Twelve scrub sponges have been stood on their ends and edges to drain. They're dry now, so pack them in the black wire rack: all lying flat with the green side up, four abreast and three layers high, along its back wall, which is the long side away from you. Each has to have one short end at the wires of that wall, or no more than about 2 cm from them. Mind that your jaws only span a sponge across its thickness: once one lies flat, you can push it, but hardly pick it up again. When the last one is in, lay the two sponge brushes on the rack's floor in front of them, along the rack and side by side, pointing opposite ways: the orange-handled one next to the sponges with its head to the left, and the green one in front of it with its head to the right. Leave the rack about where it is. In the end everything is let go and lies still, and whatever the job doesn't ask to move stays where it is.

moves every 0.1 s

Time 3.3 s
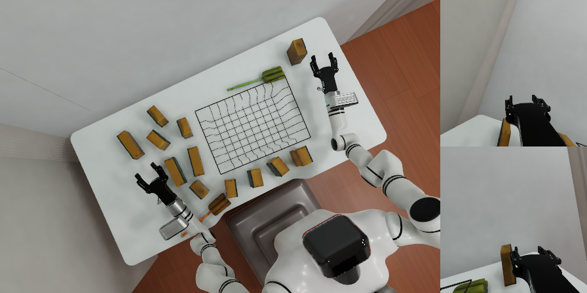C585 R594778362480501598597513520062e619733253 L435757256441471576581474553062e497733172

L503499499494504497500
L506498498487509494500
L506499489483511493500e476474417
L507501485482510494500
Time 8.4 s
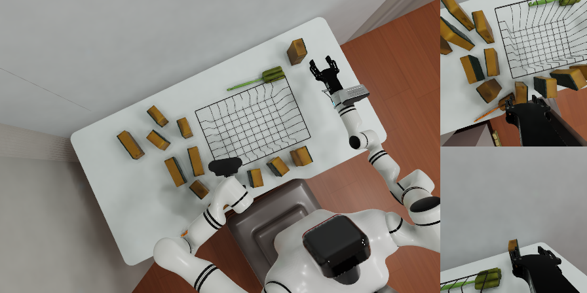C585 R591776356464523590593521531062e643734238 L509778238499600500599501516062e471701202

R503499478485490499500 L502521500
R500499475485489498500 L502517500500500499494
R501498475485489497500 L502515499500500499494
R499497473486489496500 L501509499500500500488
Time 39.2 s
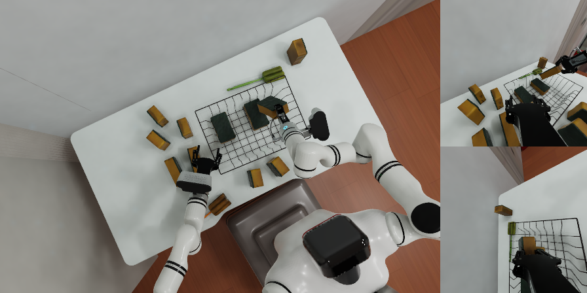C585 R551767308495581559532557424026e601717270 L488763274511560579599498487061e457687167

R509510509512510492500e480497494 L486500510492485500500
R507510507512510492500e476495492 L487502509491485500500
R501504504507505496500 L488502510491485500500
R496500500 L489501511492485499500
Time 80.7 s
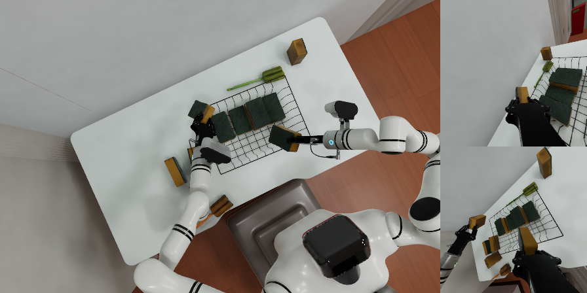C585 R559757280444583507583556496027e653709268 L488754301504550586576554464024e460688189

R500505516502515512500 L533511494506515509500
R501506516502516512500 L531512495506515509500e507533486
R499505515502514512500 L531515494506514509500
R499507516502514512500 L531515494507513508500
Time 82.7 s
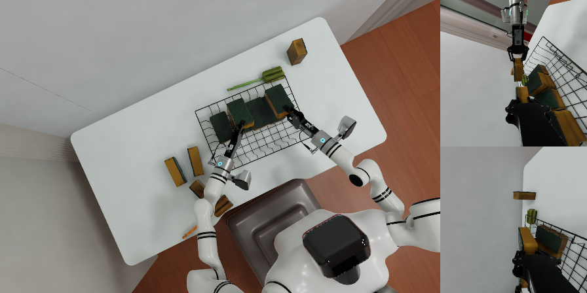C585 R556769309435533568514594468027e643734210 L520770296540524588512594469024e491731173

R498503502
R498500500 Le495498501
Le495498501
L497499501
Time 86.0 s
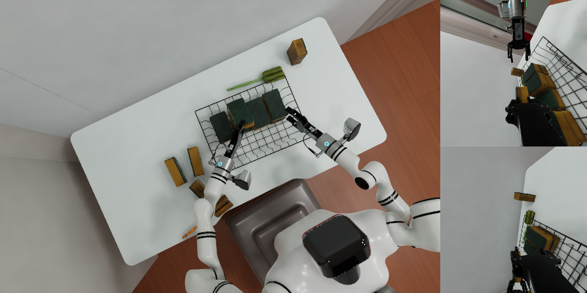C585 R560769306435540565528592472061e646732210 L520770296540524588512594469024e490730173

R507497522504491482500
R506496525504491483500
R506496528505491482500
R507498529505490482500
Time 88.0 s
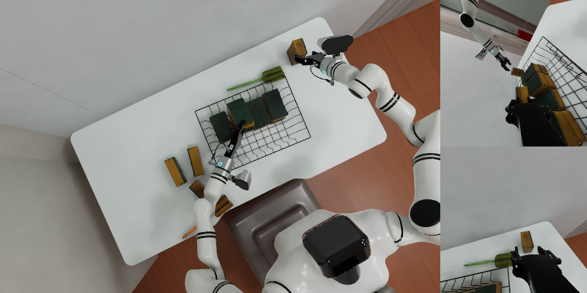C585 R576771359475581554596514523061e638704280 L520770296540524588512594469024e490730173

R501502505501498495500
R501503506502497493500
R500503506502496492500
R501503506501496492500
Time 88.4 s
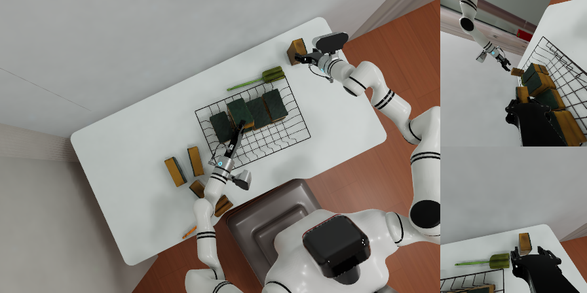C585 R577772362481582555596504527061e634703281 L520770296540524588512594469024e490730173

R501502506501497493500
R500501503501498497500
hold
hold
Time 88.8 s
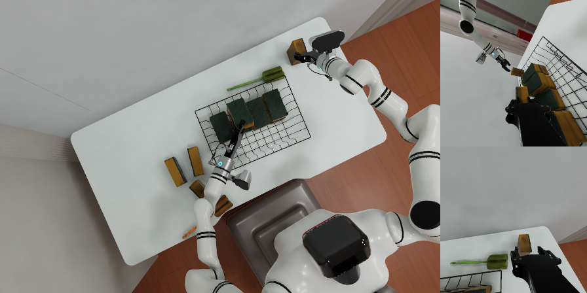C585 R577772363483582555596500529061e632702282 L520770296540524588512594469024e491730174

R501501499
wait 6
L498513501
L497526502500501499500
L503527502500501497500
L508520503501502497500
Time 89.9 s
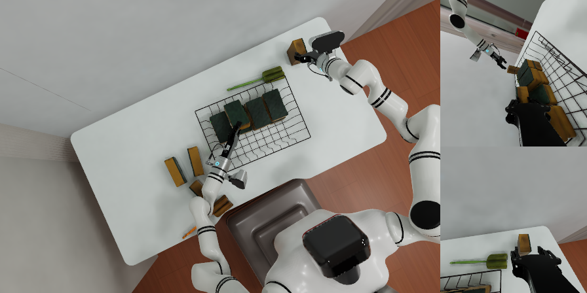C585 R577772363483582555596500529061e632702282 L518780297540524588512594469024e495732179

L507516502
L506512502
L505506502500500499521
L503502501499500499521
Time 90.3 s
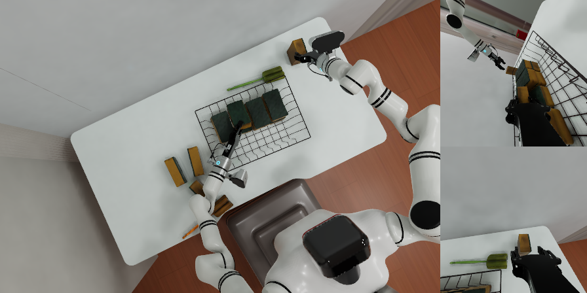C585 R577772363483582555596500529061e632702282 L520783298542522588514594470035e497732185

L501503500499500500514e496499500
L498506498
L494505499
L495505499
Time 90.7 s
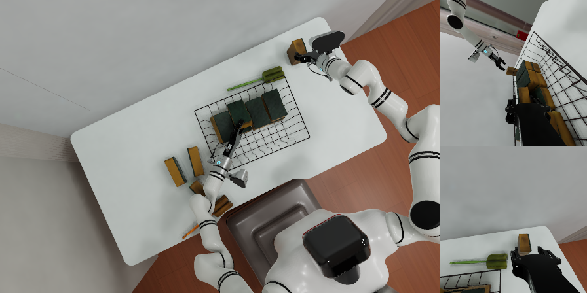C585 R577772363483582555596500529061e632702282 L520783298542522588513594470043e497731184

L498504499
L501506492499499501520
L504508485499499501519
L505507480499500500512
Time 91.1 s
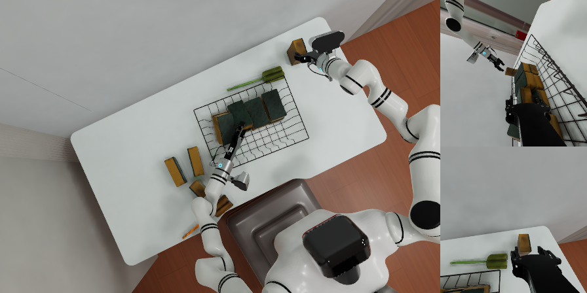C585 R577772363483582555596500529061e632702282 L521784294542524588512594469060e497732180

L505502481
L506477488
L504461493
L498459495498498498500e466485474
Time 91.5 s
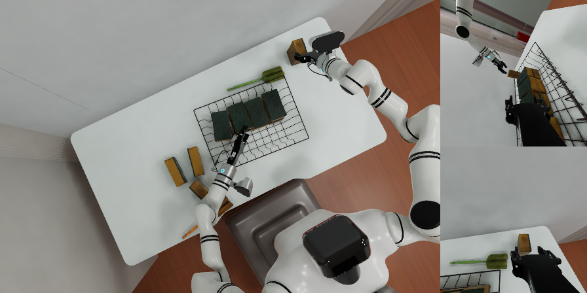C585 R577772363483582555596500529061e632702282 L523775290542524588514594468061e493731170

L497469494494497496500e459478483
L492481492490495493500
L493492490487494491500
L492497488486493491500
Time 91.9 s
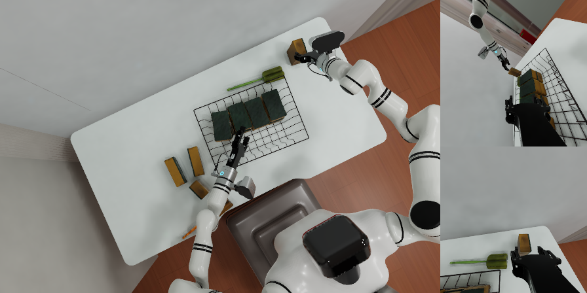C585 R577772363483582555596500529061e632702282 L521768287537533587529585455061e478721167

L491497487486493491500
L490498485487493491500
L489499484487492491500
L490500482486491490500
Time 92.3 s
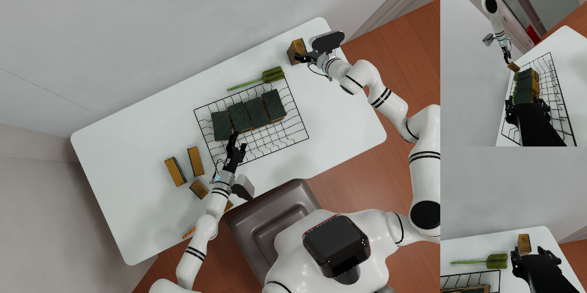C585 R577772363483582555596500529061e632702282 L516767282532544584547570446061e466709169

L490500482486491490500
L489502481486491491500
L489503480486490491500
L489503480486489491500
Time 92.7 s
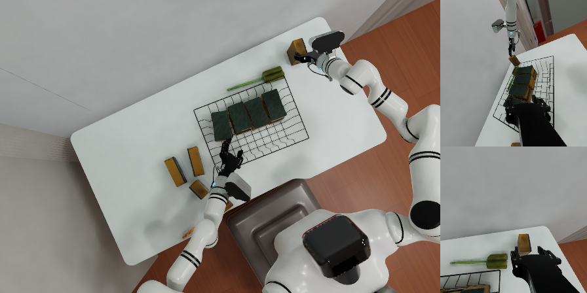C585 R577772363483582555596500529061e632702282 L511766275526555580564552443061e460697171

L490503479486489491500
L489503478486489491500
L489504477487488491500
L488505477487487492500
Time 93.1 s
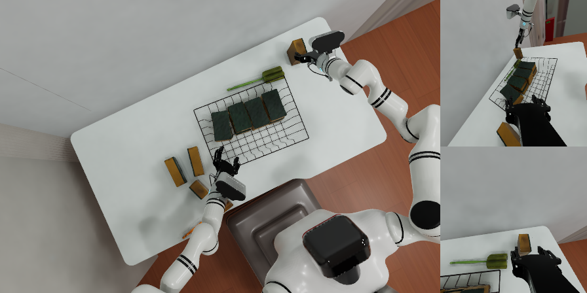C585 R577772363483582555596500529061e632702282 L506766268520565574579533449061e457688172

L489505477487487492500
L489504477487487492500
L489505476487486492500
L488504477488485493500
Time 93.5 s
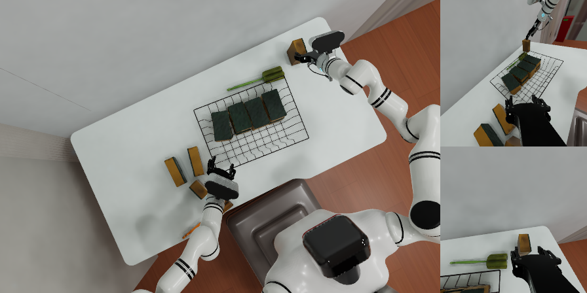C585 R577772363483582555596500529061e632702282 L501766261513574566592517463061e455681173

L489504476488485493500
L489505476489486493500
L489505476489485494500
L489505476489484494500
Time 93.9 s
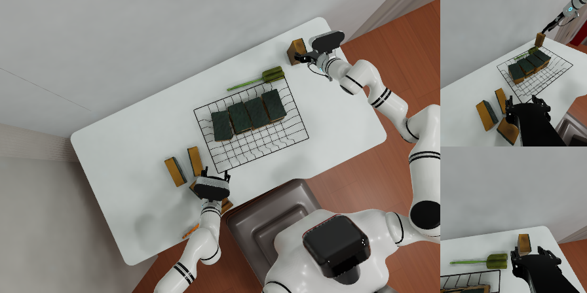C585 R577772363483582555596500529061e632702282 L495766254506581558599504484061e455676173

L491505477489485494500
L490505476489484495500
L491504477490483495500
L492505477490484495500
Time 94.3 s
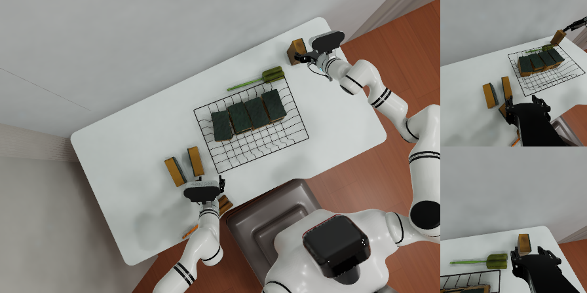C585 R577772363483582555596500529061e632702282 L490767247498588548600497509061e455673174

L491506477490484496500
L492505478491483496500
L493505478491483496500
L499505484493491498500
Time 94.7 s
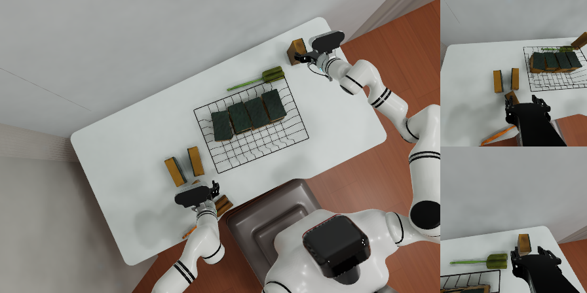C585 R577772363483582555596500529061e632702282 L485767241492592539594495533061e455672175

L499505486494491498500
L499506485494488497500
L499506485494490498500
L501505487494491498500
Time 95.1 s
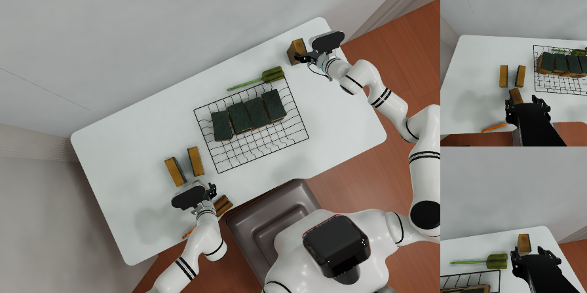C585 R577772363483582555596500529061e632702282 L483768238487594532588496547061e455672178

L501505487494490498500
L501505488494490498500
L502505489495494499500
L502506490495490499500
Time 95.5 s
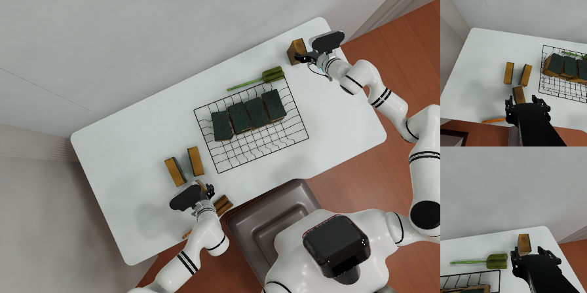C585 R577772363483582555596500529061e632702282 L481768236483595526580497560061e456673181

L501508488493484499500
L504506490494491499500
L507504493497500498500
L505503493
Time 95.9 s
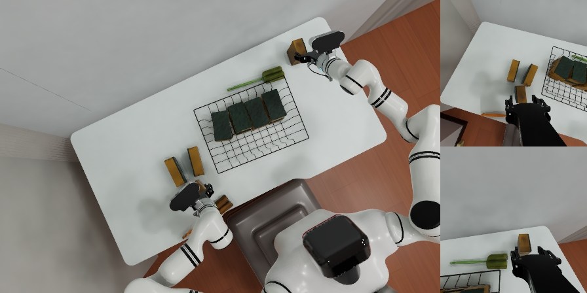C585 R577772363483582555596500529061e632702282 L480769235481596521573499569061e457675185

L504503493
L504503493
L504504492
L503502495
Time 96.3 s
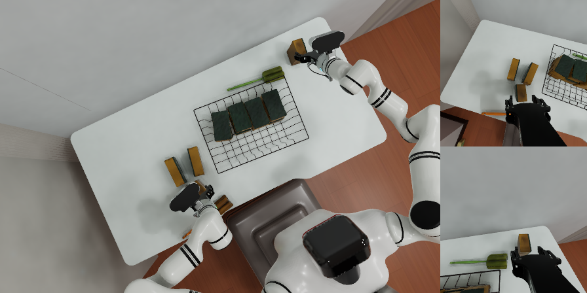C585 R577772363483582555596500529061e632702282 L481770234482596520573499568061e457675185

L502501497
L501501498
hold
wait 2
R498512508500501500500 L499513504500498500500
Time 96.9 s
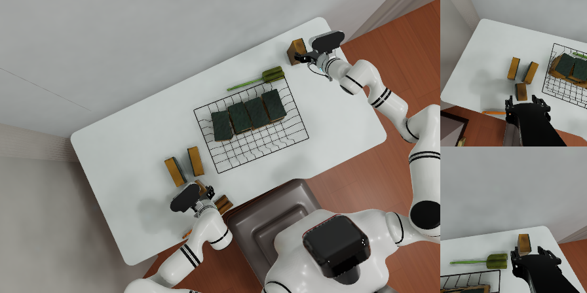C585 R577773363483582555596500529061e631702282 L481771233482596519573500569061e457676185

R497524515500502500500 L497526509500496500500
R494525514 L500529508500497500500
R490520512 L500525506
R491515509500500501494 L500520504500499499494
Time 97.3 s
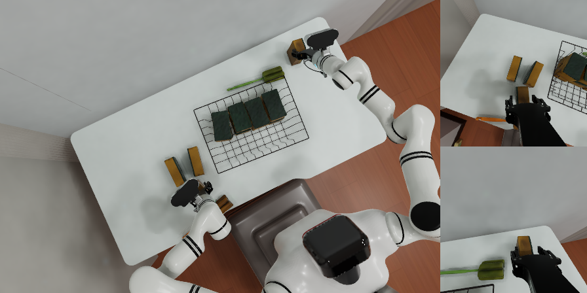C585 R577782369485582555596500527060e624704282 L479781236481596519570500571060e458683187

R492512507500500501494 L499516503500499499494
R494506504500500500488 L501509501500500499488
R495501501500500501488 L501503500500500500488
R496498500500500501488 L501501500500500500488
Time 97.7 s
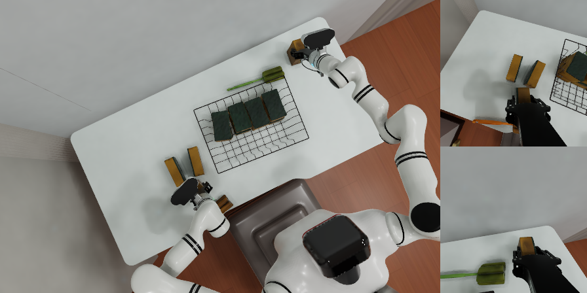C585 R575785371484582555596500527046e619705282 L479784237481596519570500571046e459686187

R499499500500500500488 L501501500500500500488
R500500500500500500488 L500500500500500500488
R499499501500500500488 L500500500500500500488
R499499500500500500488 L500500500500500500488
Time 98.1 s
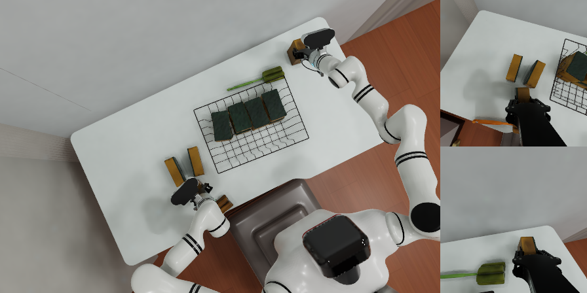C585 R575784371485582555596500527031e619705282 L479784237481596519570500571030e459686187

R499499500500500500488 L500500500500500500488
R500500500500500500488 L500500500500500500488
R501501500500500500488 L500500500500500500488
R500500500500500500494 L500500500500500500488
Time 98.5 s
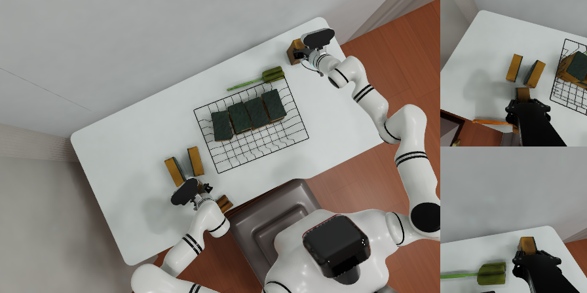C585 R575784371484582555596500527026e620705282 L479784237481596519570500571026e459686187

R500500500500500500494 L500500500500500500494
R500500500500500500494 L500500500500500500494
R499477498503496499504 L502484500500508500494
R498453496507492497500 L503467500501517499504
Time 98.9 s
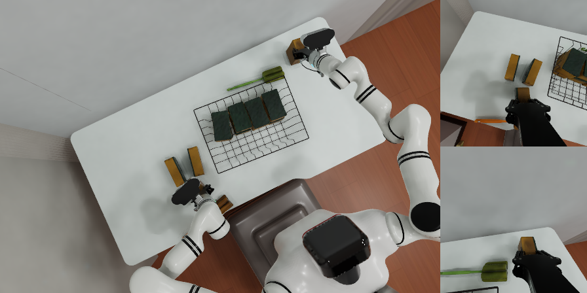C585 R573778369482580557595499531026e623704282 L481780236484597520577499564026e458683186

R499444495511489495500 L502464503503519500500
R501448490511488493500 L501469501503517500500
R497459485511488493500 L504475501503517499500
R495468484512488494500 L503479502504515500500
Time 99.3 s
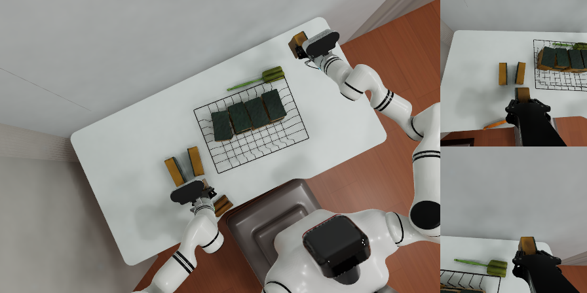C585 R570758364477572566587485547026e635699283 L483768237492596528591496541026e456671179

R497483487508491495500 L502487500503509500500
R496486485508491495500 L504488502504511500500
R491483479510488494500 L507486504505516500500
R487485474511486494500 L508485505506517500500
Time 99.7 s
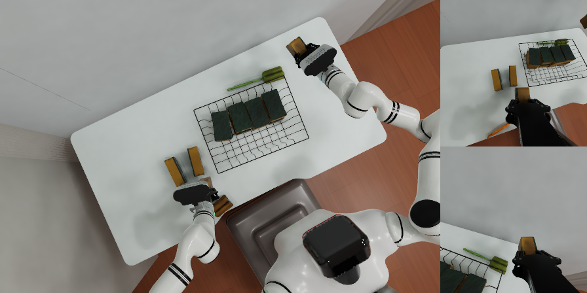C585 R566750356471564571577472557026e641699281 L487763239498594535598494520026e456665173

R488488474512487494500 L508486506507517500500
R487493473512486494500 L508488507508516500500
R485496472512486494500 L508490508509515500500
R485500471512486494500 L508491510509515501500
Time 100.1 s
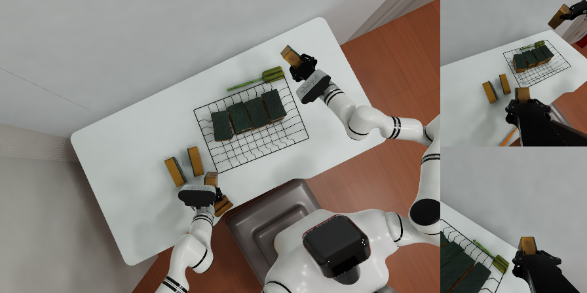C585 R560747345461554575561454565026e645702278 L491758242508589545600494493026e456661166

R484501470511486494500 L508492512510515502500e502494490
R485503470511486494500 L508494514511514503500
R484504471512486495500 L508494516512514504500
R484507470511486495500 L510496517512514505500
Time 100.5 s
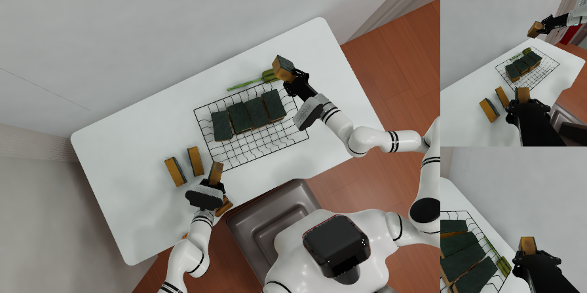C585 R553748333450544574542438566026e648707274 L494755248515581556596503471026e456663162

R483508470511486494500 L510497518513513506500
R483508471512486494500 L509498520513512507500
R484509471512486494500 L510500520513510508500
R485511472511486494500 L509501522513509509500
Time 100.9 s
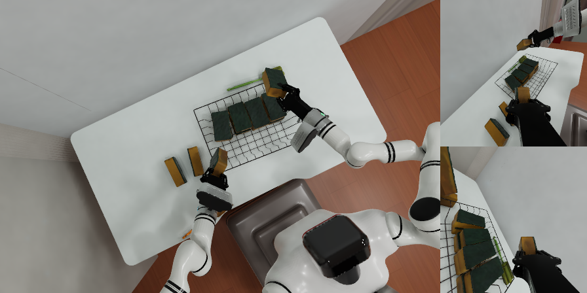C585 R545751322439537570522423560026e649711269 L497754257516571569588522457026e456674160

R486512473511486494500 L509503521512509510500
R487513474511486494500e506511486 L507502524512507512500
R487513475511486494500e506510486 L507502525512506513500
R488515477511486494500 L507503524512506513500
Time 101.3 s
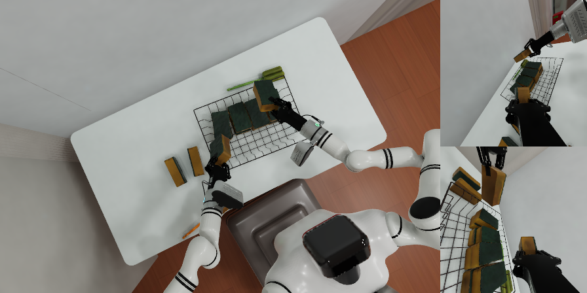C585 R539755311428531562504413548026e651715265 L499755267511560579576546454026e458691161

R489514479512486494500 L506503524511505513500
R492513484512486494500 L505504524510504514500
R494512487511486494500 L505503524509504515500
R499508494507492496500 L505504523508504516500
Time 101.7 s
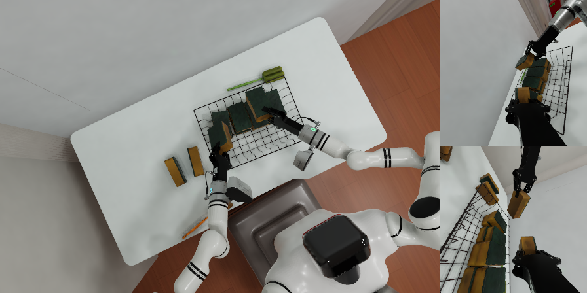C585 R536759305419528552489406533026e653715264 L500756277504550586560568458026e464705164

R501503498502497498500 L504503523508504516500
L504503521508504516500
L503503518506503514500
L503503513504502510500
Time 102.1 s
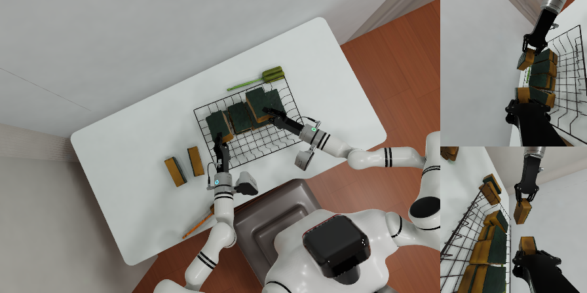C585 R536760305419528551487406532026e653715264 L501758285498542591541583463026e470714168

L502501511503502509500
L502502509503502509500
L501501508503502509500
L502502507502502508500
